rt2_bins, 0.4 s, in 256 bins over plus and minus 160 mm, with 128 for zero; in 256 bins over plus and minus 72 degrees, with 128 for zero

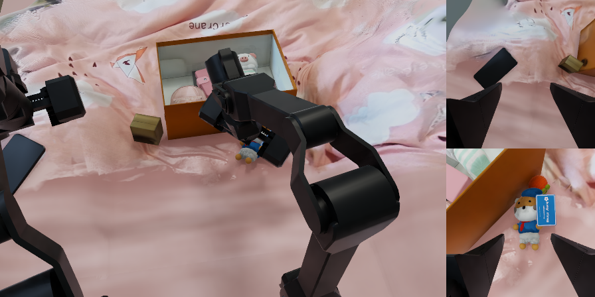R 361 -123 138, 39 -21 -89, -67 -73 -13, 65. L 319 251 290, 45 12 -88, 26 -96 0, 67. Camera -119 0 775, 58 -8 -81, -14 -99 0

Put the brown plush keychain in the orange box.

0 130 129 88 128 128 135 61 128 128 128 128 128 128 56
